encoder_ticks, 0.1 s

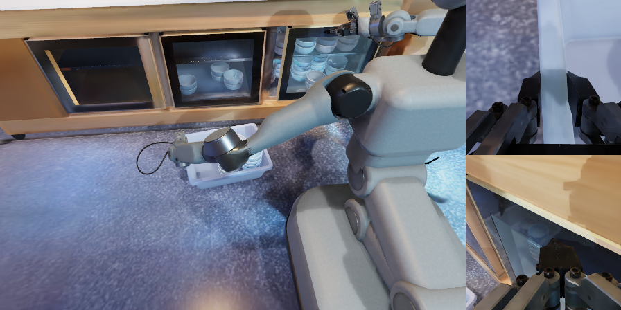R joints -138 -47 97 102 102 -8 13, 640 19 578, 67 61 -41, 67 -74 0, 0. L joints 76 -28 -15 -47 -61 6 28, 358 708 117, 61 4 -79, 9 -100 2, 21. Camera -556 560 1198, 63 -6 -77, -10 -100 0
474,1512,3150,3206,3208,1957,2193,0,2911,1732,1877,1509,1352,2111,2364,21

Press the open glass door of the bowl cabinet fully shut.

490,1534,3153,3243,3215,1949,2212,0,2827,1717,1906,1627,1393,2096,2421,20
